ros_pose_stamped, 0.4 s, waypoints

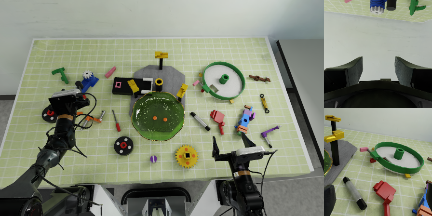R 181 -283 161, 97 4 -24, 8 -99 14, 102. L 375 316 202, 96 10 -25, -12 99 -8, 53. Camera -3 1 868, 41 -4 -91, -4 -100 3
right_pose: {position: {x: 0.1806, y: -0.2830, z: 0.1612}, orientation: {x: 0.784, y: 0.075, z: 0.615, w: 0.033}}
right_gripper: {position: 0.1016}
left_pose: {position: {x: 0.3748, y: 0.3158, z: 0.2015}, orientation: {x: -0.072, y: 0.788, z: 0.006, w: 0.611}}
left_gripper: {position: 0.0529}

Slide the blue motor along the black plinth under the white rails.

left_pose: {position: {x: 0.4538, y: 0.3374, z: 0.1234}, orientation: {x: -0.095, y: 0.768, z: 0.051, w: 0.631}}
left_gripper: {position: 0.0524}
